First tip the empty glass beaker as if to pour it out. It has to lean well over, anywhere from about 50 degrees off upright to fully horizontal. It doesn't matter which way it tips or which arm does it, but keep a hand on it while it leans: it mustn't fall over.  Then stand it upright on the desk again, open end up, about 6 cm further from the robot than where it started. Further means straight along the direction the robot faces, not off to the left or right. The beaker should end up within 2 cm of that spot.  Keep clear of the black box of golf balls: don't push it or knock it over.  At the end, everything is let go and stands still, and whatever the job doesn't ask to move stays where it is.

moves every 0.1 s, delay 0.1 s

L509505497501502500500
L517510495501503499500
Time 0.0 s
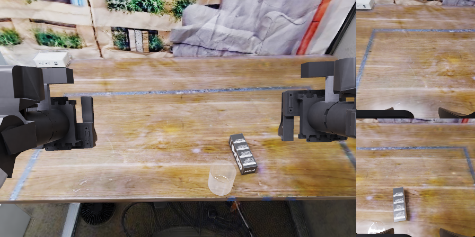C547 R563603340500567574600499502074 L438602336500566575600499501074

L533521490503506499500
L545533485502508498500
L555542482503510498500
L559543484504511498500
L561541486507511497500
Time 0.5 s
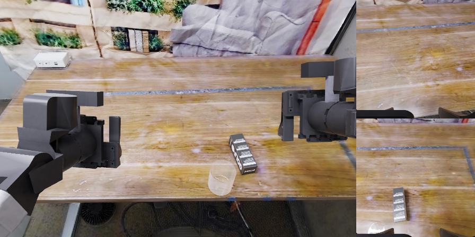C547 R563603340500567574600499502074 L454611331511563577599499486074

L561538489508511496500
L561537491510512495500
L562535493511513495500
L564535494512515494500
L566537496513517494500
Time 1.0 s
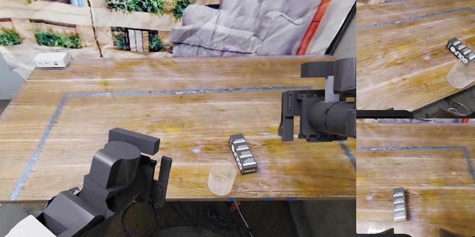C547 R563603340500567574600499502074 L481627323532556577593498463074

L562535499513520493500
L559531501515522493500
L549519505515522492500
L543510504515523492500
L533503505512518493500
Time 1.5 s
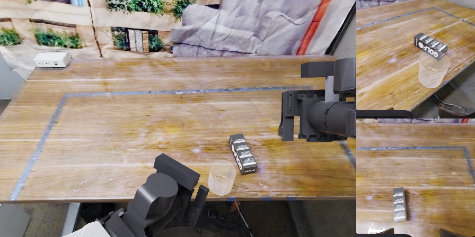C547 R563603340500567574600499502074 L502642322553545571580499440074

L527502505509513495500
L516504502505508497500
L508505499503505499500
L504504498501503500500
L502505497
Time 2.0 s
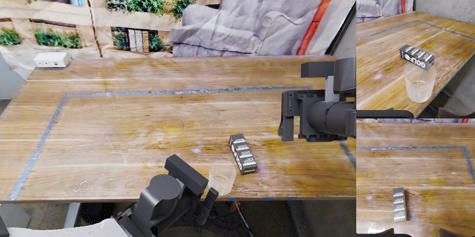C547 R563603340500567574600499502074 L510641325564535568573501431074

L501509496
L500509496
L500509496
L500508496
L500506497
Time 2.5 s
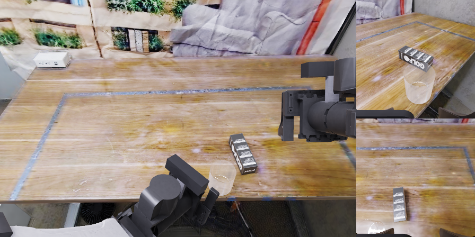C547 R563603340500567574600499502074 L511642325565534568572501430074

L499505497
L499503498
L498503498
L498503499
L498503499
hold
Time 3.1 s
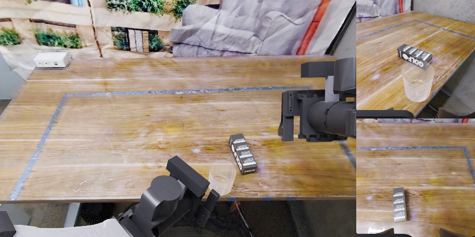C547 R563603340500567574600499502074 L511643324565535567571501430074

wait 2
L505504504
L511508508
L520512517500501500500
L529507525502501498500
L535498533504501496500
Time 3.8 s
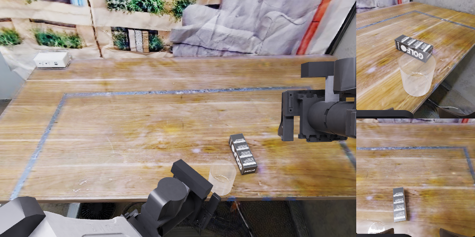C547 R563603340500567574600499502074 L512650325564541565571501430074

L537494535506500494500
L532492531505500495500
L527494527504500496500
L521494520503500497500
L518493517503500497500
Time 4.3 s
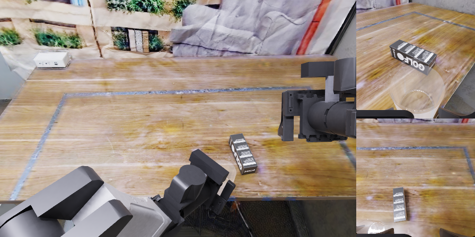C547 R563603340500567574600499502074 L523654335565539565571501429074

L512493511503500497500
L509492508503500497500
L507491506502500498500
L507491506502500498500
L506491506502500498500
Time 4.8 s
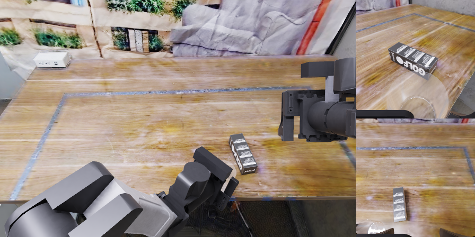C547 R563603340500567574600499502074 L525654337565538566571501429074

L506491506502500498500
L505493505
L503496503
L502499501
hold
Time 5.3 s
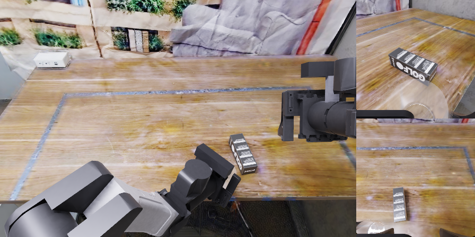C547 R563603340500567574600499502074 L526652339566536566571501429074

hold
hold
hold
hold
L500500500500500500460
L499500500500500500460
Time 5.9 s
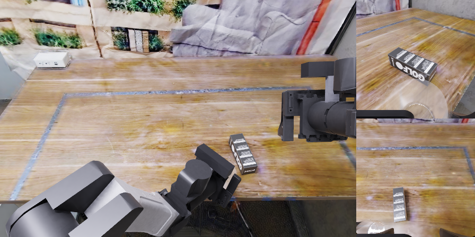C547 R563603340500567574600499502074 L527652339566536566571501429071

L499500500500500500460
L499500500500500500460
L499500500500500500460
L500494500
L501488499
L500478500503501502490
L500467501505502505490
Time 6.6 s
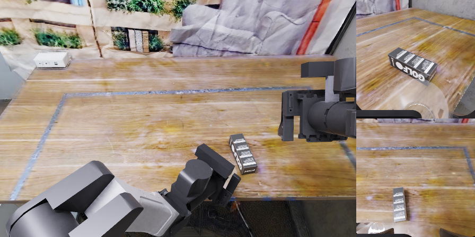C547 R563603340500567574600499502074 L527652339566536566571501429067

L500459503513507512490
L502453507522510517490
L501458509532515527490
L498469509538518535490
L495480509542520541490
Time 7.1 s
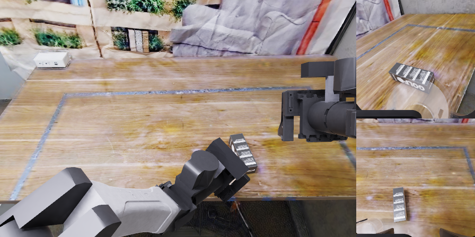C547 R563603340500567574600499502074 L528642340567536565558528424067

L493483511544520542490
L494484513543519539490
L495486512541518537490
L495490510533514530490
L496494507527511523490
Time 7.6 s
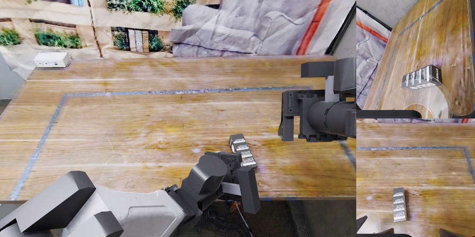C547 R563603340500567574600499502074 L528638343568537564514579440067

L496495504518506515490
L496496502511503508490
L496496501507501504490
L496497501504500502490
L496498501503499501490
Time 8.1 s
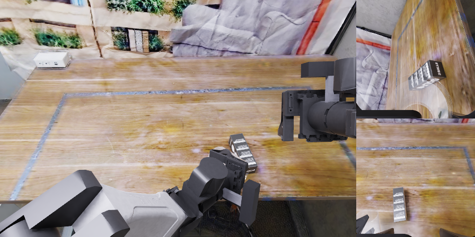C547 R563603340500567574600499502074 L528637344567537564495588454067

L496498500
L496498500
L497498500
L499497500
L500496501
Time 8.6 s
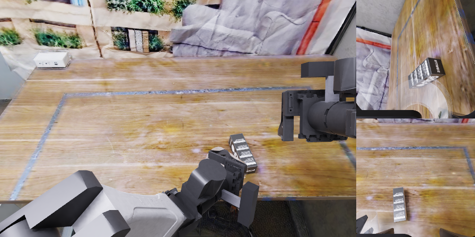C547 R563603340500567574600499502074 L527637344566537565494589455067

L501496500
L501497500
L501498500
L501498500
L500498500
L500498500
L500498500
L500498500
L501498500
L500498500
L500498500
L500498500
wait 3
L500498501495497494490
L500499502490495490490
L500499504480489480490
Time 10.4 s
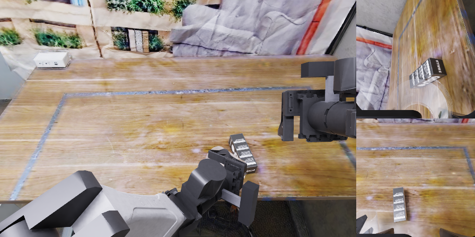C547 R563603340500567574600499502074 L527637344566536566497589454067

L500499507472484472490
L501499512465479464490
L500499516460476459490
L499505517458475458490
L499513515457476458490
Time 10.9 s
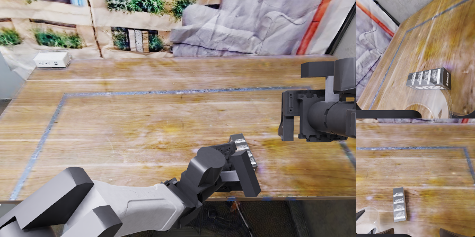C547 R563603340500567574600499502074 L527636347565533568539563433067

L501522512461479463490
L502532511465482468490
L503540509472487477490
L503542508479490483490
L503535507487494489490
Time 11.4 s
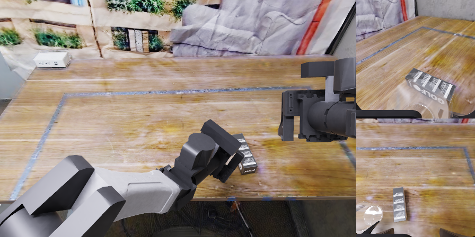C547 R563603340500567574600499502074 L526641351561534571572513432067

L504527507493496492490
L503521507497498495490
L501519506498499497490
L500518505
L499519504
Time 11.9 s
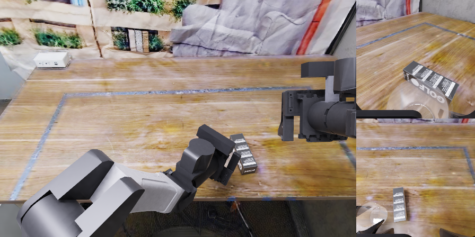C547 R563603340500567574600499502074 L527648352561534571575503434067

L498518504
L497518503
L497517503497499500490
L497516503497499500490
L496517503497499501490
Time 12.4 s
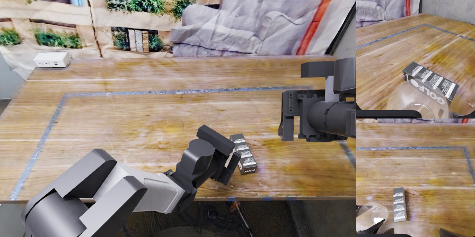C547 R563603340500567574600499502074 L528648353561533572575502434067

L496518502497499501490
L496516502497499501490
L498509501
hold
hold
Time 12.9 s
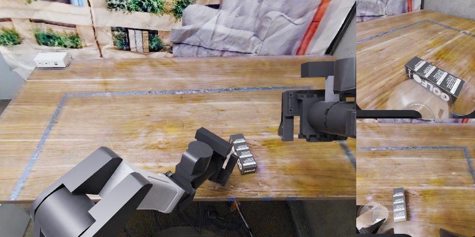C547 R563603340500567574600499502074 L527652353560535572576501435067

hold
L501501499500501501514
L501501500500501501508
L500501500500500501508
hold
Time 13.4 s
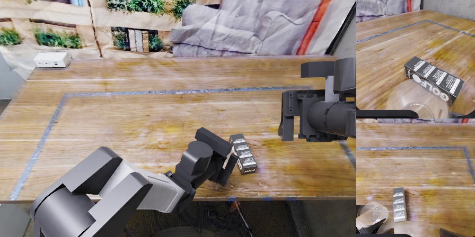C547 R563603340500567574600499502074 L527652353561535571576501435072

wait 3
L497500496
L494498492
L487494484
L480490476
L473478469
L472466467
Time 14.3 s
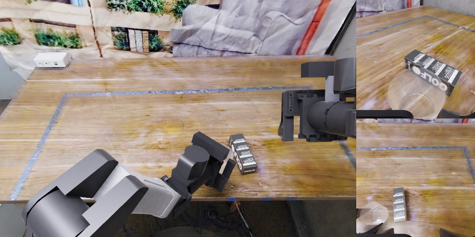C547 R563603340500567574600499502074 L523653349560538570576501435074

L472459468
L473460467
L477469473
L480479477
L485495483496500503500
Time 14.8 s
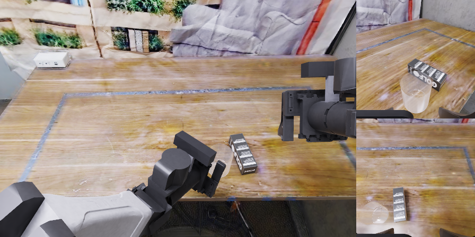C547 R563603340500567574600499502074 L515636339562531572576501435074

L489507486495500504500
L491513488495500504500
L491512489496500504500
L492510491497500503500
L493508491497500502500
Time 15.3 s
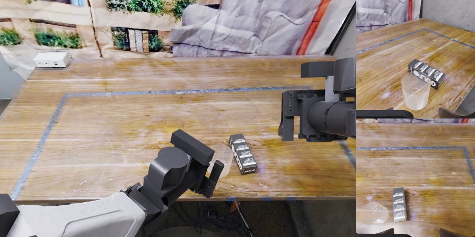C547 R563603340500567574600499502074 L513635337561533572576501435074

L495505493
L497499496
L500496499
L500497500
hold
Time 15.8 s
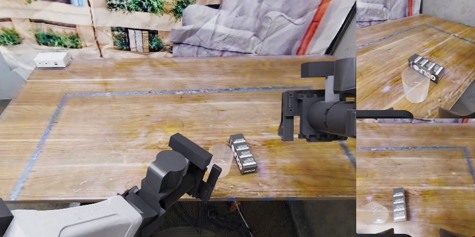C547 R563603340500567574600499502074 L512636335561536571576501435074

hold
hold
hold
hold
hold
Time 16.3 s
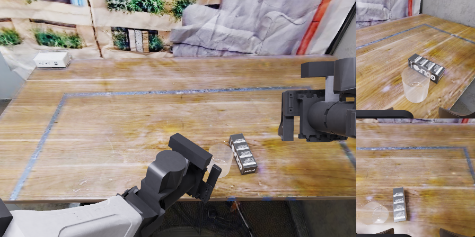C547 R563603340500567574600499502074 L511636335561536571576501435074

hold
hold
hold
hold
hold
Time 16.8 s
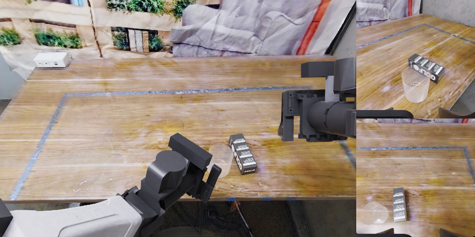C547 R563603340500567574600499502074 L511636335561536571576501435074

hold
hold
hold
hold
hold
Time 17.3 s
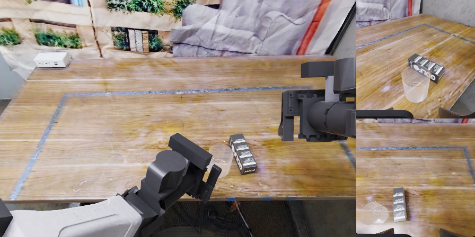C547 R563603340500567574600499502074 L511636335561536571576501435074

done
